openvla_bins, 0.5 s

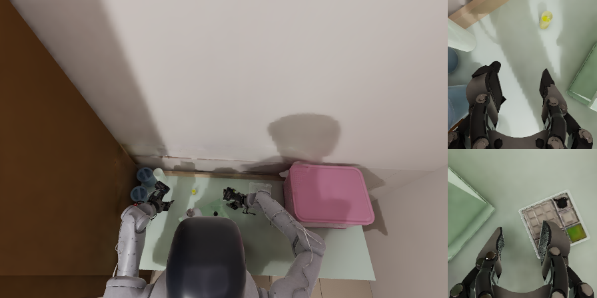R 30 306 1304, -69 17 71, 34 -78 52, 48. L -296 266 1172, 32 -13 94, 84 49 -22, 48. Camera 1306, 2 -49 -87

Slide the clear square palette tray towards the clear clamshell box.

142 149 116 127 146 161 101 167 122 169 106 129 157 101
